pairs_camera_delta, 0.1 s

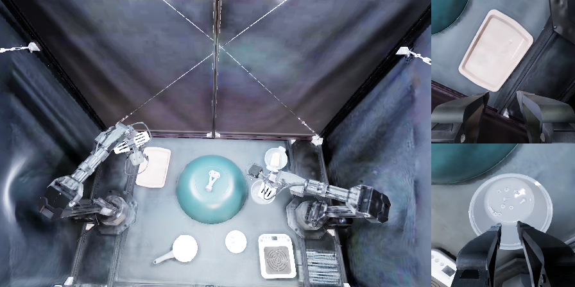R 230 220 1156, -12 37 92, 59 -72 37, 18. L -359 33 1121, -2 42 91, -89 41 -21, 35. Camera 1236, 2 -44 -90

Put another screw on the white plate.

R: position x=-2 y=+7 z=+15 rotation rx=+0.3 ry=-0.4 rz=+0.6 grip=+1 | L: position x=+0 y=+0 z=+0 grip=+1
